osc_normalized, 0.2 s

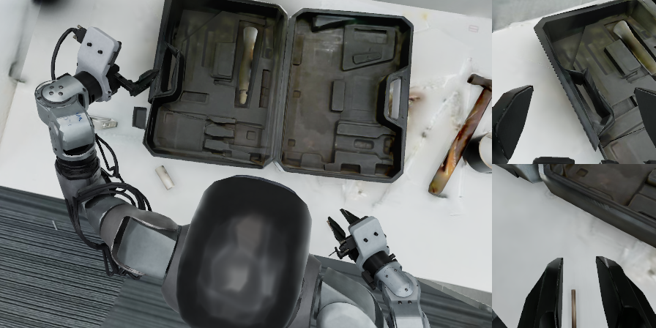R 112 -156 74, 53 59 -60, 69 -71 -9, 23. L 286 286 163, 75 -30 -59, -36 -93 2, 82. Camera 95 22 797, 10 3 -99, 27 -96 -1

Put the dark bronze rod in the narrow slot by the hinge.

[-0.072, -0.058, -0.027, -0.066, 0.001, 0.006, 0.45, 0.000, 0.000, 0.000, 0.000, 0.000, 0.000, -1.00]
